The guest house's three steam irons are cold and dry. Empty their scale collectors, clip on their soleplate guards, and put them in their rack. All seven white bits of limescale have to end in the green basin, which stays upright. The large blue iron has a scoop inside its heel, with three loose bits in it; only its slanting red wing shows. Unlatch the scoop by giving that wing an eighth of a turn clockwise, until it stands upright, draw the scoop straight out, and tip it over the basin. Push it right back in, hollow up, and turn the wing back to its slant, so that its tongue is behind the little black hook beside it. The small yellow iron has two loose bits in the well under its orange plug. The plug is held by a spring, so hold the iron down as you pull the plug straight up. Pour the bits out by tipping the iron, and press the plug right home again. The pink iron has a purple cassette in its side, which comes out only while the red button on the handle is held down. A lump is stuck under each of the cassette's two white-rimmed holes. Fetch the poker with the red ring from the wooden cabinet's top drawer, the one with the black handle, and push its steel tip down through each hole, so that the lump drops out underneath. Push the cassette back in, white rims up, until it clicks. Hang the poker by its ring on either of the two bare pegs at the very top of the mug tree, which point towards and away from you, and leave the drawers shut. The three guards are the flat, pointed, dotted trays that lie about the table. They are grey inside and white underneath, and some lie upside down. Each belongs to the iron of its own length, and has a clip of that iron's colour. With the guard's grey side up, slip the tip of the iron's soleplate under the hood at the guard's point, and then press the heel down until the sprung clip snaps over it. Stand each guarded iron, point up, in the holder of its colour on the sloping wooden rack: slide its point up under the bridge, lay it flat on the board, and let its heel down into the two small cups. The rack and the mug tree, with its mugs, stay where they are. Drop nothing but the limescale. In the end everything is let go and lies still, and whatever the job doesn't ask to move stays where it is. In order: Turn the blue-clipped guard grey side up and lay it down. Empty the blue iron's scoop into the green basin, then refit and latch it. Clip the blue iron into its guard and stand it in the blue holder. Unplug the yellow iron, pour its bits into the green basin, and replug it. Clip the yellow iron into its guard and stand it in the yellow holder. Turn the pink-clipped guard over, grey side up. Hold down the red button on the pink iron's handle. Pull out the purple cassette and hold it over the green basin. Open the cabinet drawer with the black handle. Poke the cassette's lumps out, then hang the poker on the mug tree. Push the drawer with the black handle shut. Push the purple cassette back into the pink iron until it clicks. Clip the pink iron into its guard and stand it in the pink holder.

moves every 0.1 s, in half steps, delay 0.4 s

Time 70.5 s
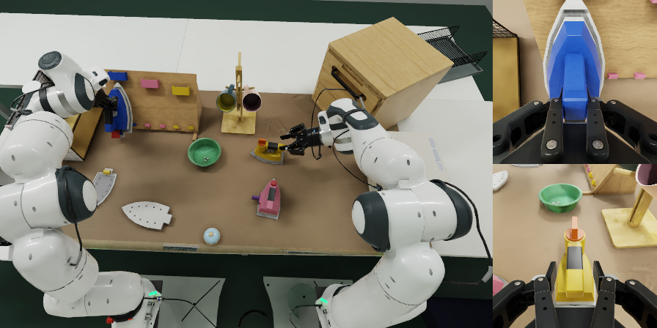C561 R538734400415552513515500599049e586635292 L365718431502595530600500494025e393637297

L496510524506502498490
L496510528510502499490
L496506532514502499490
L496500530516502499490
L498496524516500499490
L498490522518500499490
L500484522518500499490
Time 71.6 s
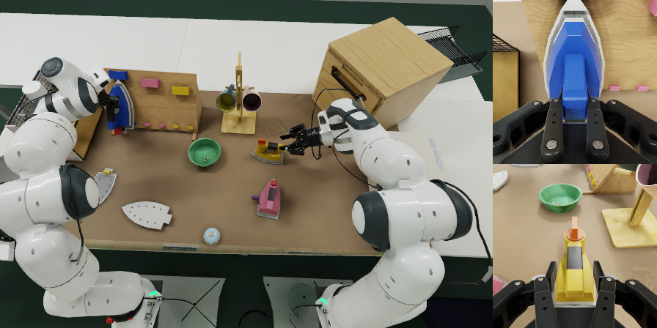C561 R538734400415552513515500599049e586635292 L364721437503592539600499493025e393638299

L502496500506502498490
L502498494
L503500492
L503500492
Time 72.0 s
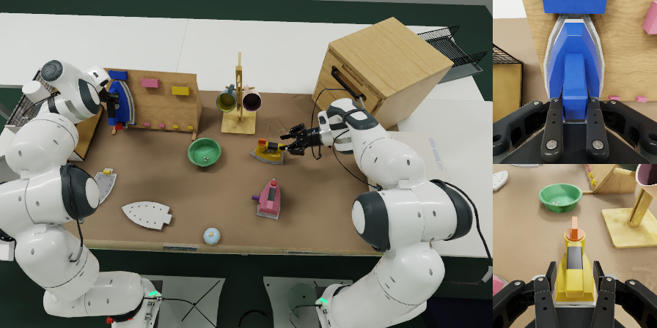C561 R538734400415552513515500599049e586635292 L364719441503588547600500494025e393638299

L503500492
L503500492
L503498492
L503496492
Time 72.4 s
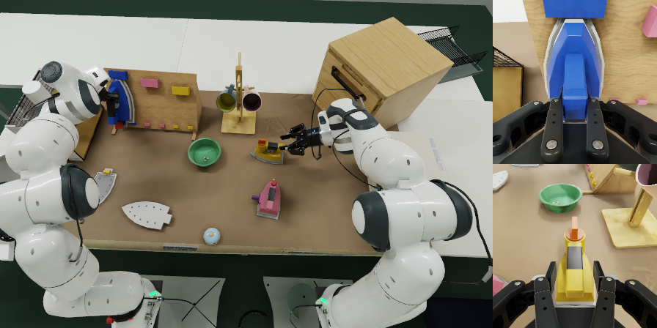C561 R538734400415552513515500599049e586635292 L364718442503588548600500493025e393638299

L503494492
L502494494
L502496496
L500498496
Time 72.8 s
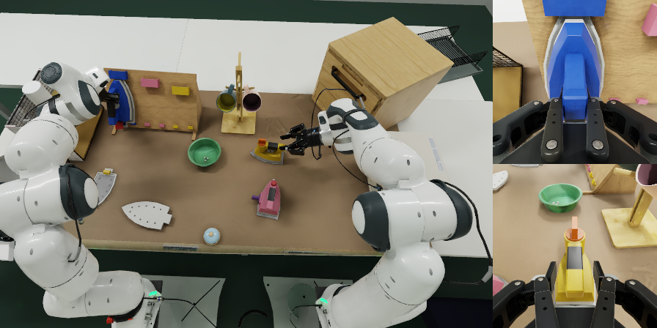C561 R538734400415552513515500599049e586635292 L364719441504588548600500493025e393638299

L500498496
hold
hold
hold
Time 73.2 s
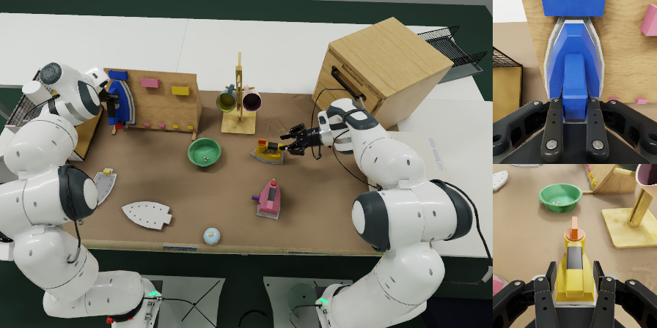C561 R538734400415552513515500599049e586635292 L365718441504587548600500493025e393638298

hold
hold
hold
hold
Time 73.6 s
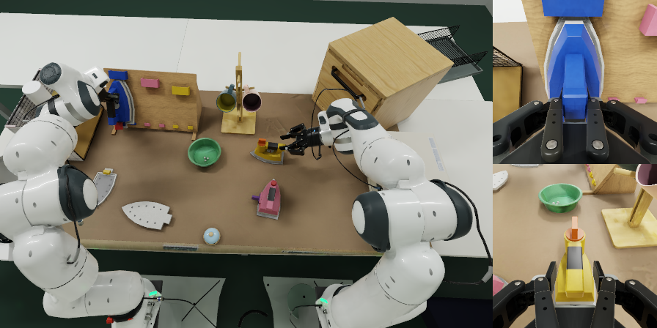C561 R538734400415552513515500599049e586635292 L365718441504587548600500493025e393637298

L500502506502500500490
L497502510504502498490
L497502516508502499490
L497502522510502501490
L497506522512502501490
L498508522512502501490
L499514520512500501490
L499516518512500501490
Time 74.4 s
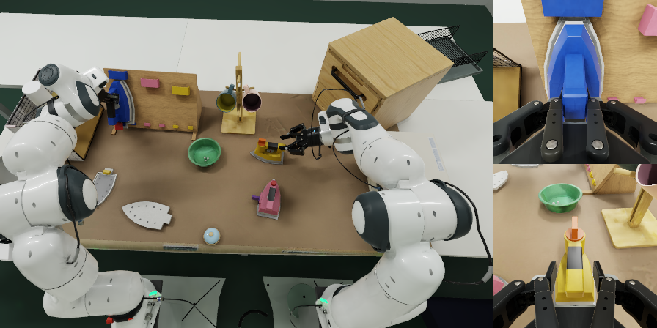C561 R538734400415552513515500599049e586635292 L365718441505587550600499492025e393637298

L499518518514500501490
L499518516514500499490
L499516516512498501490
L497514514510498501490
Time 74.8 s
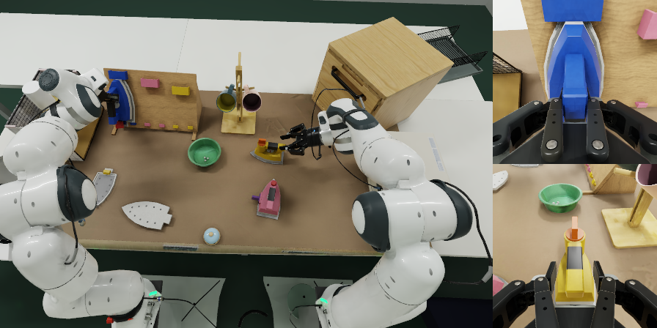C561 R538734400415552513515500599049e586635292 L365719442506584554600499491025e392637298

L497510514508498501490
L499506514
L497504514
L497502514
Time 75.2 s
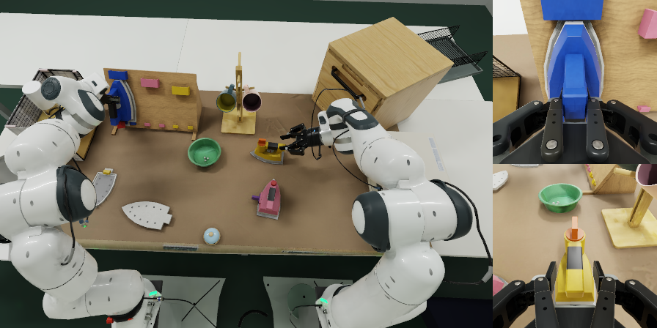C561 R538734400415552513515500599049e586635292 L365721443506581559600499491025e392637298

L499502514
L499502512
L499504512
L497506510
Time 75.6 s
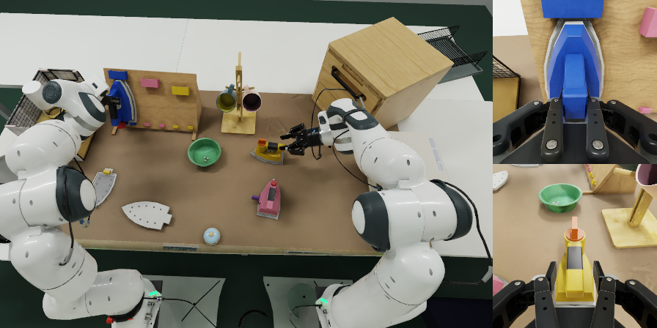C561 R538734400415552513515500599049e586635292 L365721443506579560600499491025e392637298

L497506508
L497504508
L497500508
L500496506
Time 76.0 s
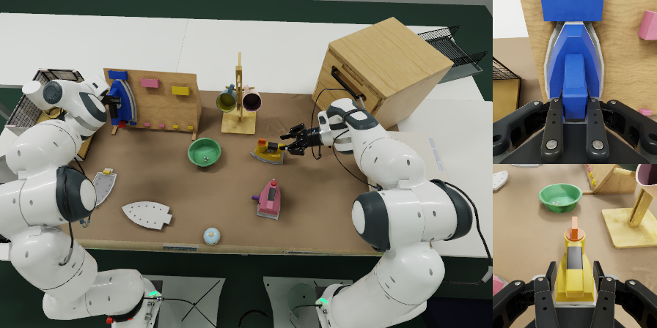C561 R538734400415552513515500599049e586635292 L365721443506579561600499491025e392637298

L500496506
L500496506
hold
hold
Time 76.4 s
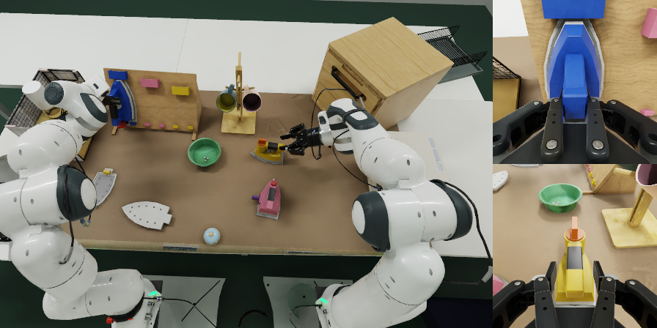C561 R538734400415552513515500599049e586635292 L364722444506579561600499491025e392638299

hold
hold
L502502498
L500504498502500500490
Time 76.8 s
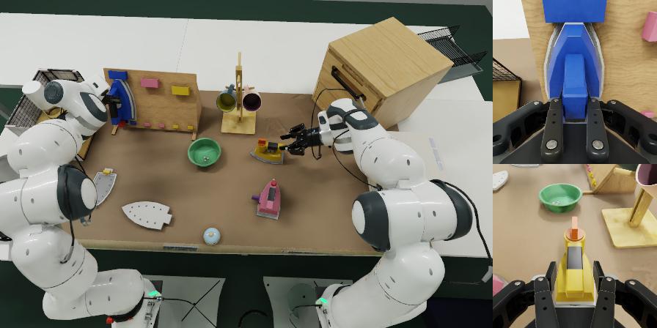C561 R538734400415552513515500599049e586635292 L364722445506579562600500492025e392638299

L500504498504500500490
L500506496506500500490
L500510494
L501514490
L501520486
L501524482
L500528478
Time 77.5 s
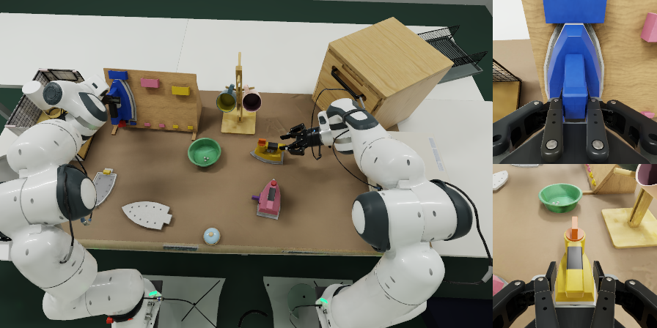C561 R538734400415552513515500599049e586635292 L364721445507578563600499491025e392638299

L500532476
L500532476
L500532476
L502530476
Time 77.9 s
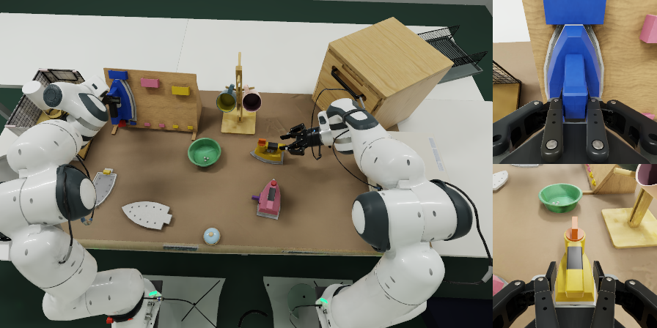C561 R538734400415552513515500599049e586635292 L364721445507577564600499491025e391638299

L502530476
L502530478
L502530478
L502530478
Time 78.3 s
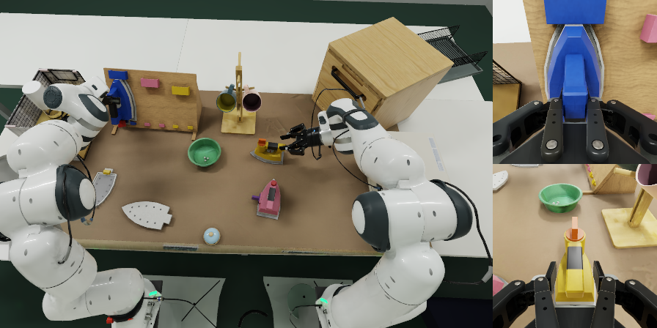C561 R538734400415552513515500599049e586635292 L364722445507576565600499491025e391638299

L502530478
L502532474
L500534472498500502490
L500538470
L500540468500500502490
L500540468
L502540466
L502536470
L504530472
L504526474
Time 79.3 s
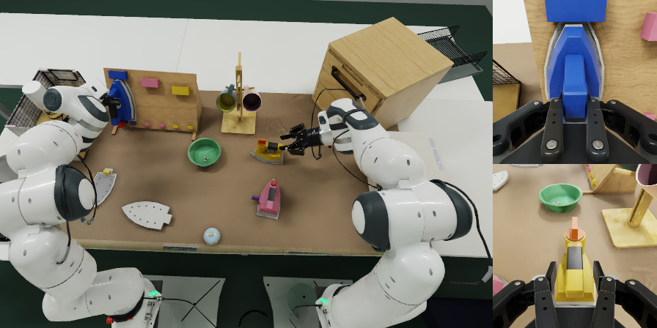C561 R538734400415552512515500599049e586635292 L364722444507575566600499491025e391638299

L506526474
L506526474
L506526474
L506524476
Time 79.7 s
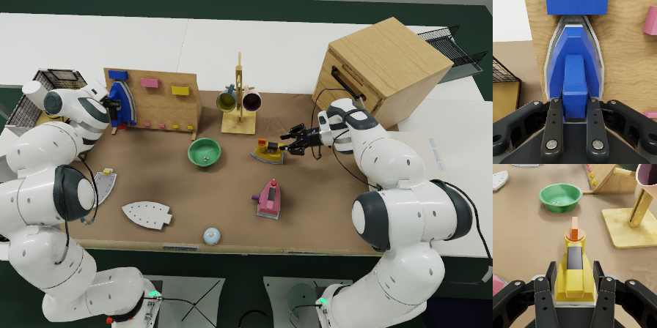C561 R538734400415552512515500599049e586635292 L363724444507575566600499491025e391638299

L505522478
L505522478
L505522480
L503522480
L503522480
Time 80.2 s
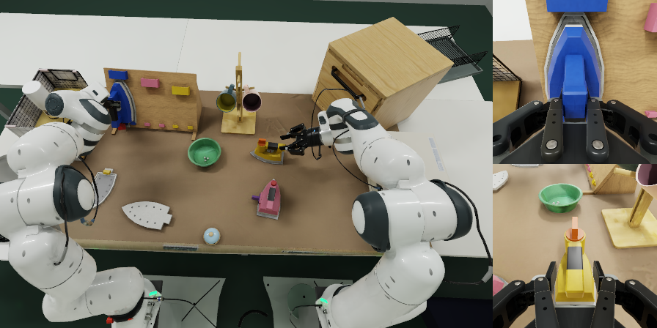C561 R538734400415552512515500599049e586635292 L363724443506574567600500491025e391638298

L503522480
L503518484496502500514
L503516488496500500509
L503512490498500500533
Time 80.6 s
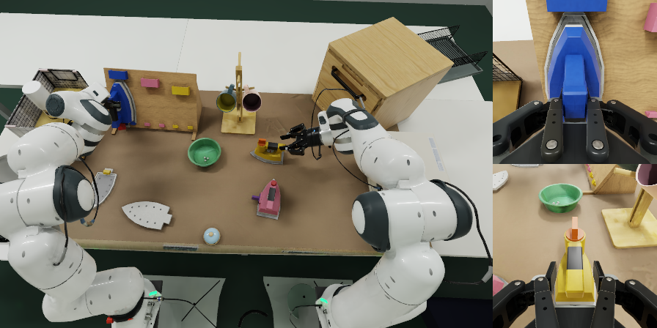C561 R538734400415552512515500599049e586635292 L363724443506574567600500492025e391638298

L500508494498500500528
L500498500500500500522
L498494502500500500509
L498492502
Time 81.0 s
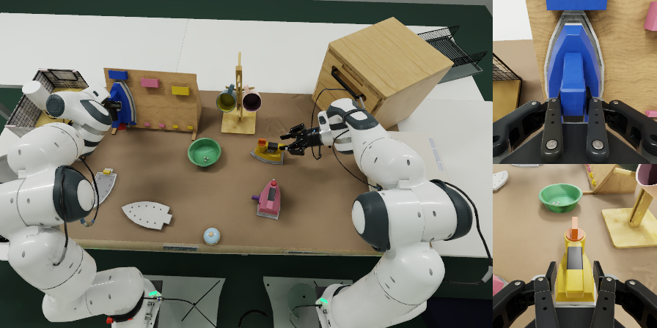C561 R538734400415552512515500599049e586635292 L363725443506574567600500492029e391638298

L498492502
L496482496
L495472490
L494450474
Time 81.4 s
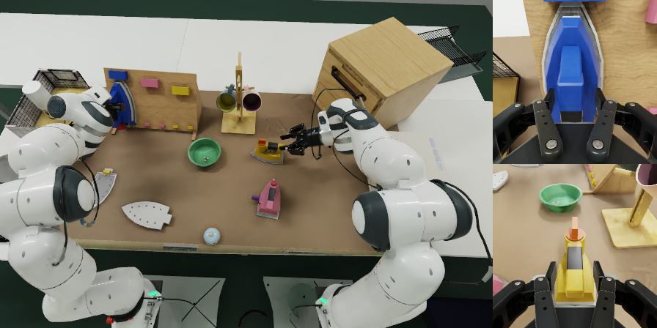C561 R538734400415552512515500599049e586635292 L364726442506575566600500491057e391637298

L491434459500500500500
L494406445
L496386436
L513370433490496493500
L531364432485490489500
L566370438473478482500
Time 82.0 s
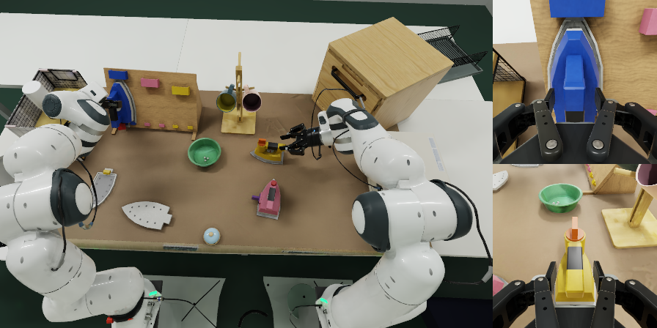C561 R538734400415552512515500599049e586635292 L363719440505573568600501492057e392635294

L596378448466468476500
L619392460460460473500
L628404469458456473500
L636426475460454475500
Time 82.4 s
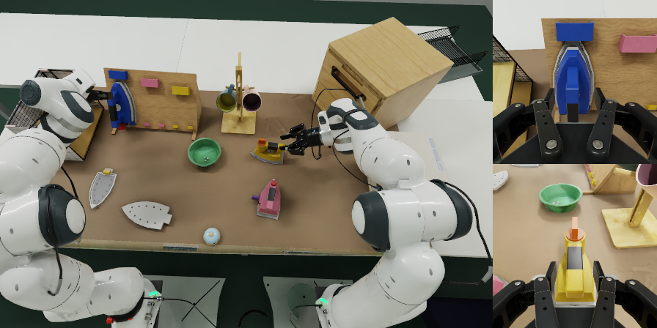C561 R538734400415552512515500599049e586635292 L365700433506575566600499493057e394631282

L640440479459452477500
L644458482461452481500
L645468484463452483500
L647482490465454486487
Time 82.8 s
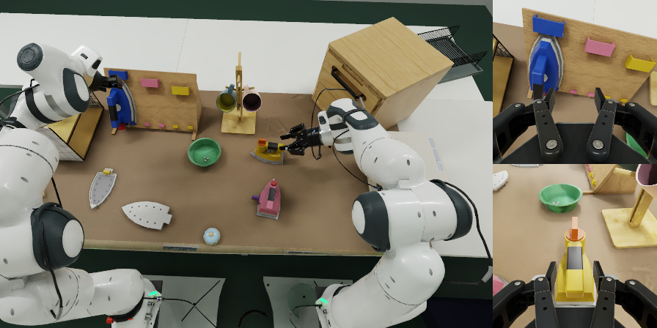C561 R538734400415552512515500599049e586635292 L385683426508585552598485510057e397628274

L647492494467454486487
L647502496469454488479
L649506496471454490490
L649514496471454490491
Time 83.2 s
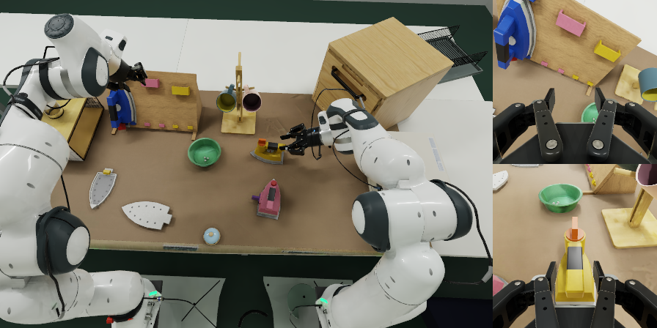C561 R538734400415552512515500599049e586635292 L411675419510592537592477533057e400629275

L649520496472454492500
L648530498472454492500
L648536498474456494500
L648546500474454494500
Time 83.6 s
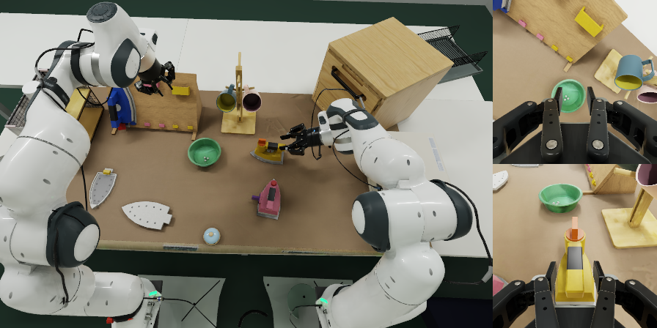C561 R538734400415552512515500599049e586635292 L437675414512596524581476553036e404630282

L646552500474454494500
L642562502474452496500
L642570502476452496500
L638582501476452494500
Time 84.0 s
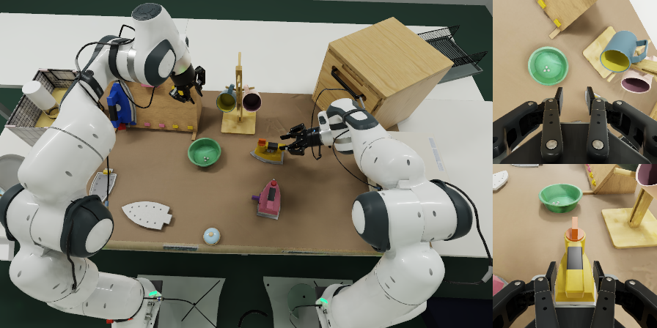C561 R538734400415552512515500599049e586635292 L463680409516598514568479571036e409634290

L634592501476452494500
L628606505478450493500
L624618508481448491500
L610622510483452491500
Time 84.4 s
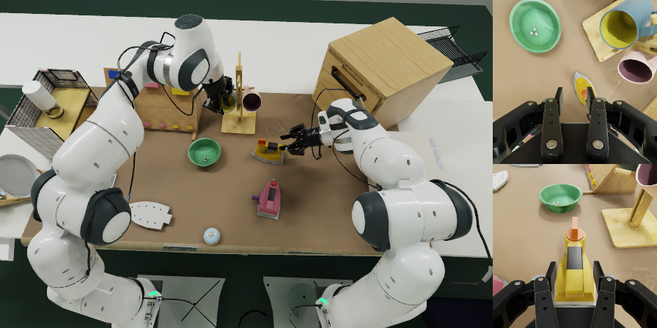C561 R538734400415552512515500599049e586635292 L486690405518598504551487585036e416639298

L598622509485456491500
L565602510490468493500
L539582513494480498500
L515554513498486500500
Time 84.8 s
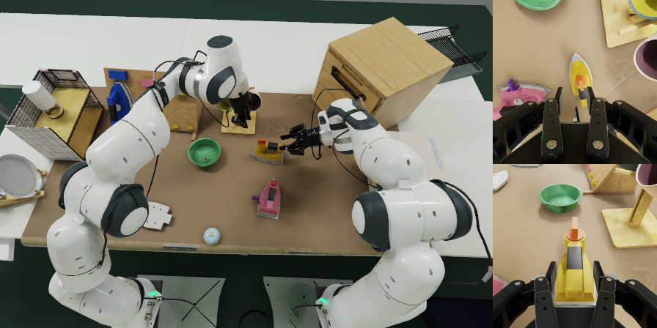C561 R538734400415552512515500599049e586635292 L506706402522598497531496595036e423645304

L505532514500490502500
L499518512502492502500
L499510510502492502500
L499508510502492502500
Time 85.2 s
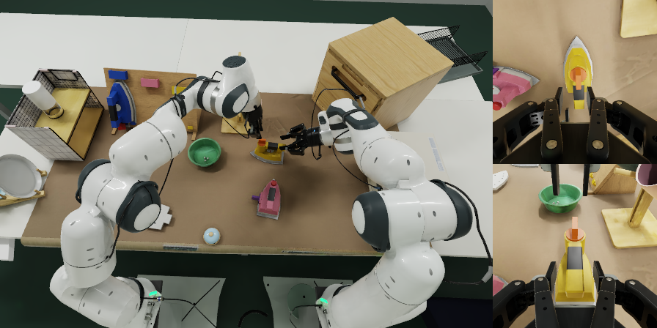C561 R538734400415552512515500599049e586635292 L517721402526596494519501598036e427651309

L497508510502492502500
L497508510502494502500
L495508510502494502500
L495508508502494502500
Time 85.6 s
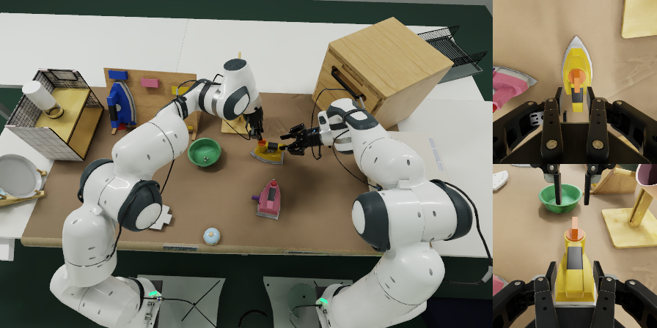C561 R538734400415552512515500599049e586635292 L518723402527596494518501598036e428651309

L498506506
L500504502
hold
hold
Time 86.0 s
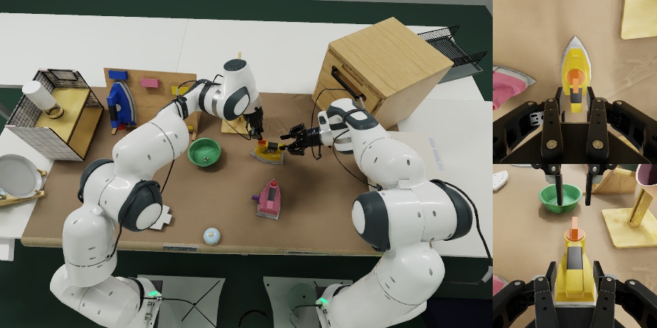C561 R538734400415552512515500599049e586635292 L518724403527596495516500599036e428651309

hold
hold
R492506501 L500508500
R484512501 L502516500
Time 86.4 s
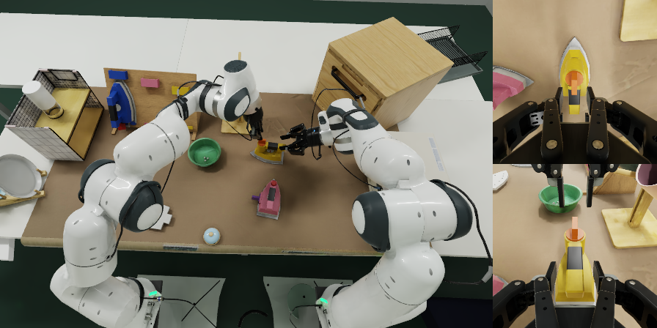C561 R538734400415552512515500599049e586635292 L518724403526596496514500599036e428651309

R472524504 L506530498
R462532505 L510538499
R457536507 L512540499
R467532510 L510532501
R471528514 L508526503
R477522518 L506520502
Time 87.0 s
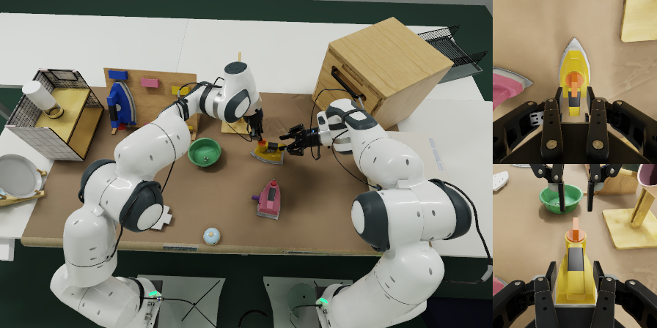C561 R536735400415551512514500599049e586635293 L518726403526596496514500599036e429652309

R477520520502504496500 L504516502
R477522520502504496500 L504516502
R477522518502504496500 L506516502
R477522518502504494500 L506516502
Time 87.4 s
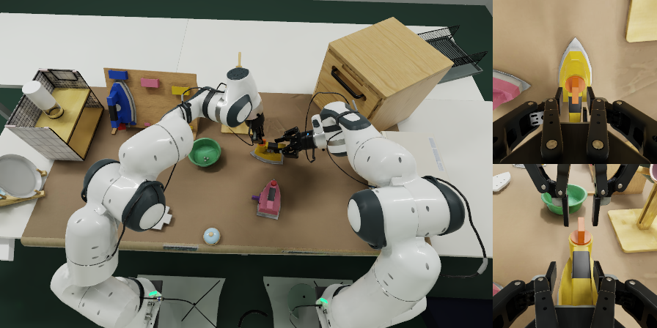C561 R532739399414550511513501599049e585636295 L519731403526596496514500599036e429653310

R479522519502504494500 L506516502
R483518517502504494500 L504512502
R487514517502504494500 L504508502
R491512515502504496500 L502506502
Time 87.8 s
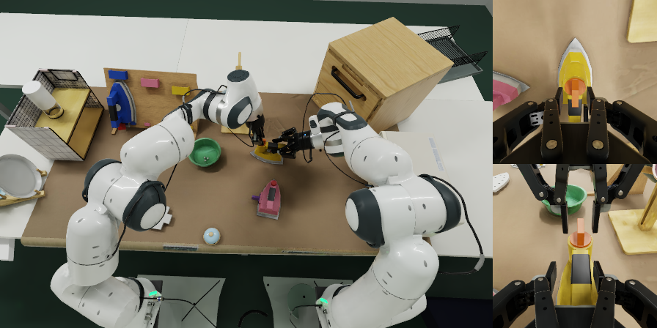C561 R530740400414550511513502599049e584637296 L520733402526596496514500599036e430653310

R493510516502504496500 L502504502
R493510516502502496500 L502504502
R493512514502502494500 L502504502
R493510512 L502502502
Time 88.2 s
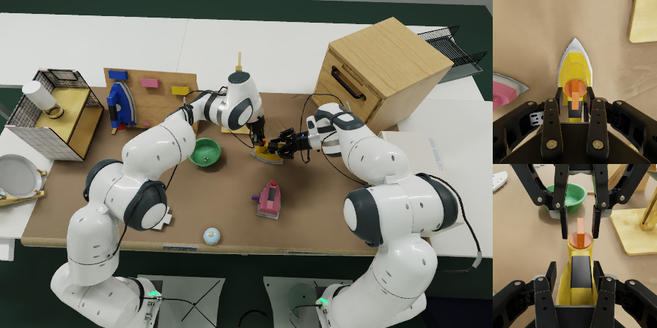C561 R528741400414550511513502599049e583638296 L520735402526596496514500599036e430653310

R493508508
R496504504
hold
hold
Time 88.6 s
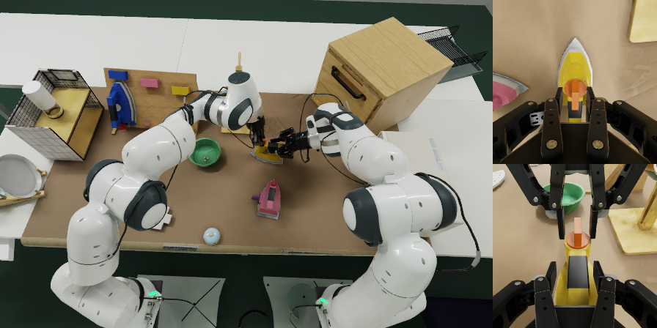C561 R528742401415551512514501599049e583638297 L520735402526596496514500599036e430654310

hold
hold
hold
hold
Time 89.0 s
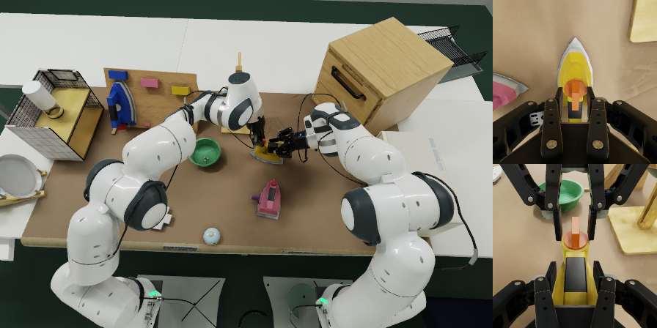C561 R527743402416552512514500599049e582638297 L520735402526596496514500599036e430654310

hold
R502498500500500502460 L500500502500502500464
R502498500500500502460 L500500502500502500464
R502498500500500502460 L500500502500502500464
R502498498500500500465 L500500502500500500481
R502498498500500500475 L500500500498500500490
R502498498500500500475 L500500500498500500490
R502498498500500500475 L500500500498500500490
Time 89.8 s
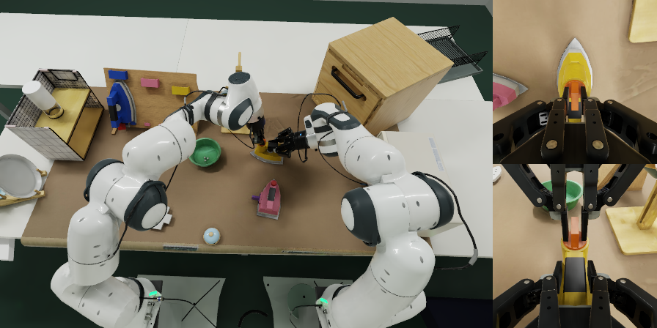C561 R527743402416552512515500599035e582638297 L520735402526597496514500599019e430654310

hold
hold
hold
hold
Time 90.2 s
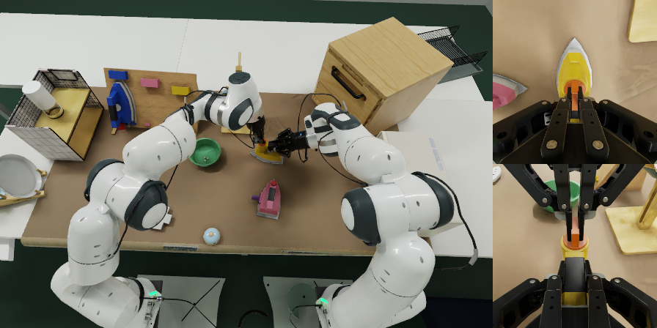C561 R527743402416552513515500599025e582638297 L520735403526596496514500599009e430654311

R500504496 L498492498
R500510494 L498484498
R501514492 L498474498
R501518492 L498466498
